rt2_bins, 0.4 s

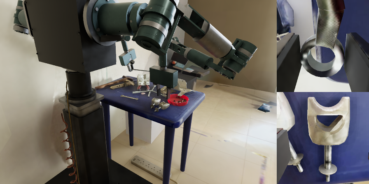R 370 -230 84, 11 -1 -99, -12 -99 0, 56. L 711 266 76, 27 -7 -96, -96 6 -28, 29. Camera -451 -650 488, 75 54 -39, 58 -81 0

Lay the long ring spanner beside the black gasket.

0 128 128 128 128 128 128 77 132 134 120 132 126 110 255
